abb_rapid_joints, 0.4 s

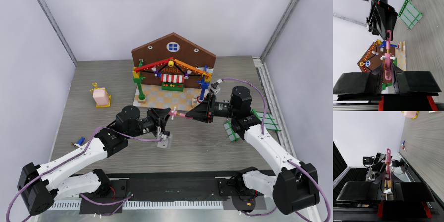R joints 16 64 41 9 -61 72, 223 -71 270, 22 97 -12, 6 -14 -99, 16. L joints -50 60 44 2 16 71, 235 10 263, 40 -89 -24, -46 3 -89, 20. Camera -162 7 966, 50 1 -87, -1 -100 -2
T_ROB_R: MoveAbsJ [15.5,64.0,41.2,9.0,-60.7,71.7], vmax, fine, tool0;
T_ROB_R: g_MoveTo 15.8;
T_ROB_L: MoveAbsJ [-50.4,60.2,44.0,1.7,15.7,70.6], vmax, fine, tool0;
T_ROB_L: g_MoveTo 19.8;

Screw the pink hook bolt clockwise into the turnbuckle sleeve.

T_ROB_R: MoveAbsJ [16.2,63.3,44.9,1.2,-60.0,56.3], vmax, fine, tool0;
T_ROB_R: g_MoveTo 0.0;
T_ROB_L: MoveAbsJ [-50.4,60.2,44.0,1.7,15.8,70.5], vmax, fine, tool0;
T_ROB_L: g_MoveTo 0.0;
